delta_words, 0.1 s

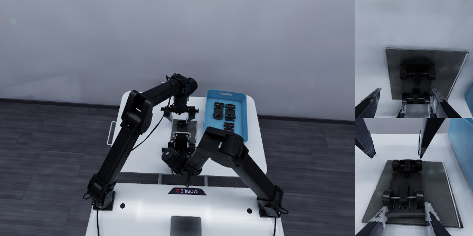R 30 921 469, 5 40 91, 100 0 -5, 49. L 20 881 552, 0 99 -10, 100 0 -7, 65. Camera 938, 1 84 54, 100 -1 0

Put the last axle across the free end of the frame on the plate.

R right 0 open 19 L left 38 up 18 away 8 tipaway 4 close 5
